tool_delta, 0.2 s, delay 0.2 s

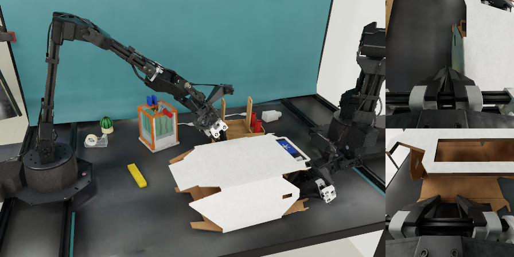R 269 613 726, -87 40 -29, -31 0 95, 32. L 96 535 848, 61 79 -11, 28 -34 -90, 0. Camera 627, 0 49 87, 100 0 0

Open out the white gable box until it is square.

R489505501498495499499 L491527506499502499500
